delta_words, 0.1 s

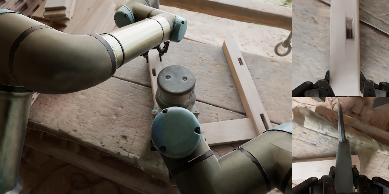R 42 606 200, 6 97 25, -100 6 2, 35. L -24 739 644, 2 99 -15, -100 0 -10, 52. Camera 768, -7 85 52, 100 8 0

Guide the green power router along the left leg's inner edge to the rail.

R down 1 near 4 tipaway 0 close 34 L right 0 close 40
